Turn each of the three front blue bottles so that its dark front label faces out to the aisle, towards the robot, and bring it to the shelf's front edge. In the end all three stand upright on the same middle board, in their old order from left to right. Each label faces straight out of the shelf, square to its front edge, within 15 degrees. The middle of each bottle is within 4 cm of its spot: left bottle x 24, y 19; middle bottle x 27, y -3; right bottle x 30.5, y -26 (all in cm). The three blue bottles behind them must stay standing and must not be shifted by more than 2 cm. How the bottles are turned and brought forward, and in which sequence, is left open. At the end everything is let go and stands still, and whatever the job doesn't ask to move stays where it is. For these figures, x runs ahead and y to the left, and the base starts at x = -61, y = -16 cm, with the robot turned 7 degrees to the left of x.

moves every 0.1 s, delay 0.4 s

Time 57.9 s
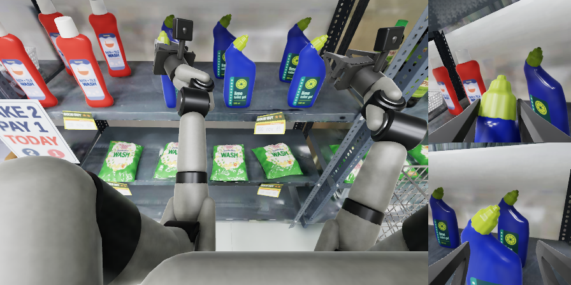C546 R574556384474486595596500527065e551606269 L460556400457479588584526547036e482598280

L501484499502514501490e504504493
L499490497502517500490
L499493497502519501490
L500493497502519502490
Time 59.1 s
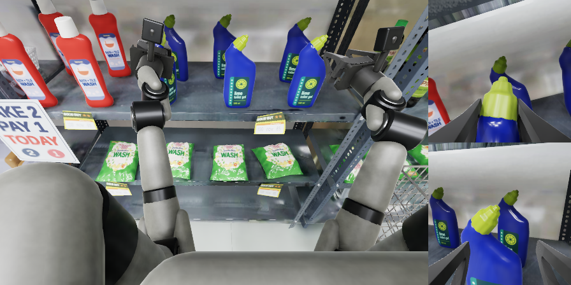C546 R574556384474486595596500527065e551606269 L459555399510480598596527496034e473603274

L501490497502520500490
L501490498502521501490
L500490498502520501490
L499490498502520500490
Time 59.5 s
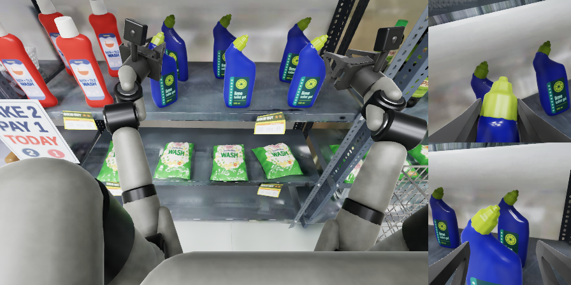C546 R574556384474486595596500527065e551606269 L458555398536480591591527469034e467602276

L499490498502520500490
L499490498502520500490
L499490498502520500490
L499492498502518500490
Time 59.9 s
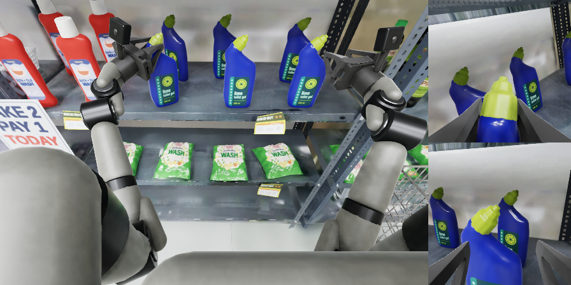C546 R574556384474486595596500527065e551606269 L458555397561479577579526444034e460598280

L499493499502516500490
L499496499502510500490
L498497499502505500490e486491502
L498500499e486496497
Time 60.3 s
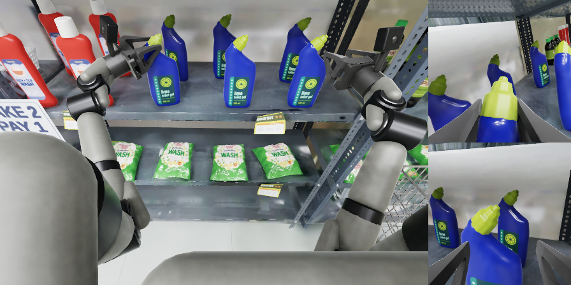C546 R574556384474486595596500527065e551606269 L458555396580478556560526425034e453591286

L498497500
L499497501
L498497501
L498497501
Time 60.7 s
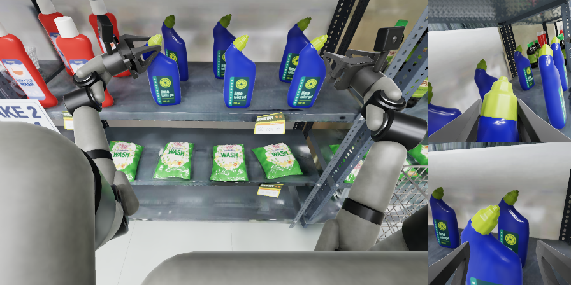C546 R574556384474486595596500527065e551606269 L458555395586477545550527418034e448586289

L499497500
L499497500
hold
hold
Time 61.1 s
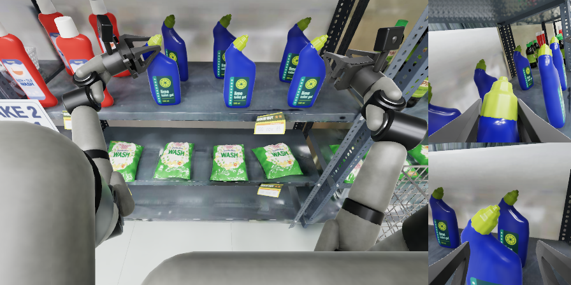C546 R574556384474486595596500527065e551606269 L458555395587478545550527418034e447585289

L500498500
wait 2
L500499500500500500525
L500499500500500500525
L500500500500500500522
L500503500500500500505
L500504499
L501502499
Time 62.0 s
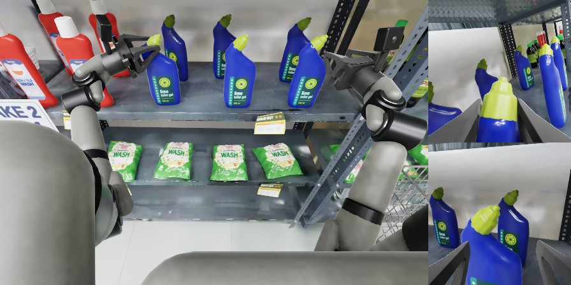C546 R574556384474486595596500527065e551606269 L458554396586477545550528418053e446585289

hold
L495500497499500500509
L489498494499500500509
L483498492500500500505
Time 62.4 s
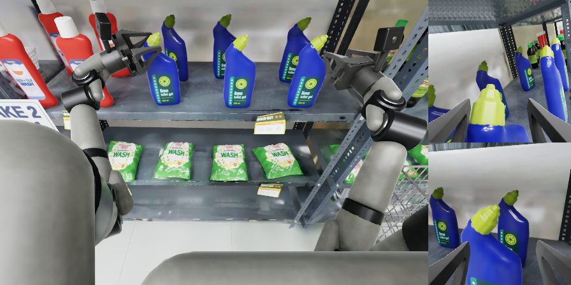C546 R574556384474486595596500527065e551606269 L458554396586477545550528418056e446585289

L480499490
L481501488499492500500e487513480
L483502488499486500500e492523472
L490506491499489501500
L494507492498493500500
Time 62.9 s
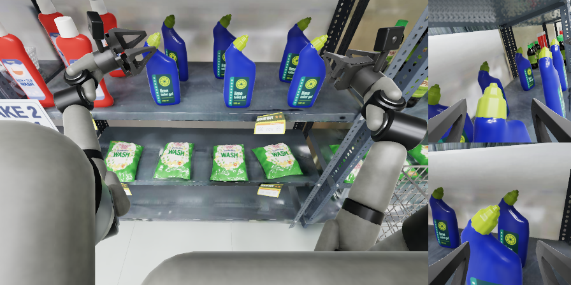C546 R574556384474486595596500527065e551606269 L453553394586477545550529418064e445585288

L494505492498493500500
L495502492500493500500
L496503494499494500500
L496504495499495499500
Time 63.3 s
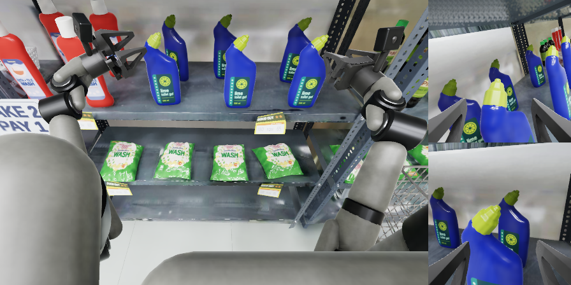C546 R574556384474486595596500527065e551606269 L448552389580477556560529426064e442591281

L495502494499494500500
L496503494499494500500
L496503496499496500500
L497504500
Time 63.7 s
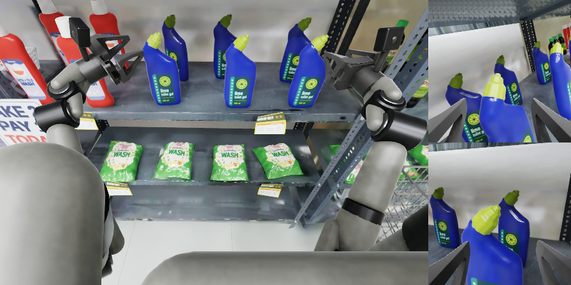C546 R574556384474486595596500527065e551606269 L447552386575477562566529431064e443595276

L498502501
hold
hold
hold
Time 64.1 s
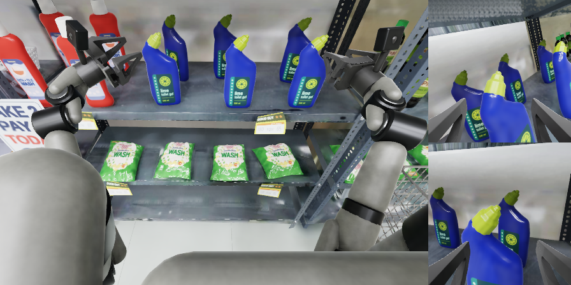C546 R574556384474486595596500527065e551606269 L445553384571478566570528434064e444597273

hold
hold
hold
hold
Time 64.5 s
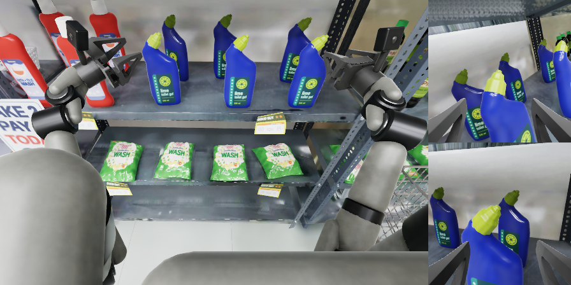C546 R574556384474486595596500527065e551606269 L445553384571478567570528435064e444597273

hold
hold
hold
hold
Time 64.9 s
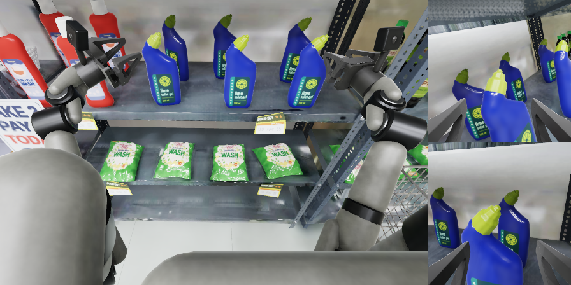C546 R574556384474486595596500527065e551606269 L445553384571478567571528435064e445598273

hold
hold
hold
hold
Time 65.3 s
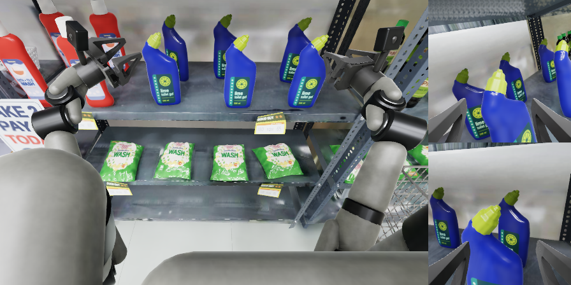C546 R574556384474486595596500527065e551606269 L445553384571478567571528435064e445598273

hold
hold
hold
hold
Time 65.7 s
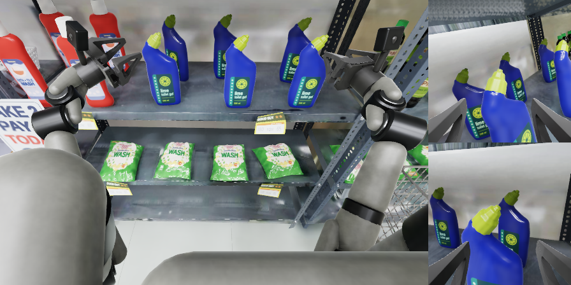C546 R574556384474486595596500527065e551606269 L445553384571478567571528435064e445598273

done
